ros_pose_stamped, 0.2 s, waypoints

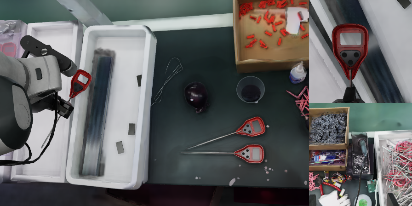R 353 -369 404, 49 0 -87, -3 -100 -2, 89. L 427 474 189, 1 0 -100, -50 -87 -1, 2. Camera 261 51 985, 20 25 -95, 4 -97 -25
right_pose: {position: {x: 0.3531, y: -0.3689, z: 0.4037}, orientation: {x: -0.967, y: 0.015, z: -0.255, w: 0.005}}
right_gripper: {position: 0.0892}
left_pose: {position: {x: 0.4272, y: 0.4743, z: 0.1895}, orientation: {x: -0.966, y: 0.259, z: -0.007, w: 0.003}}
left_gripper: {position: 0.0024}

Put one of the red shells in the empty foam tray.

left_pose: {position: {x: 0.4705, y: 0.5588, z: 0.1841}, orientation: {x: -0.992, y: 0.129, z: -0.001, w: -0.002}}
left_gripper: {position: 0.0000}
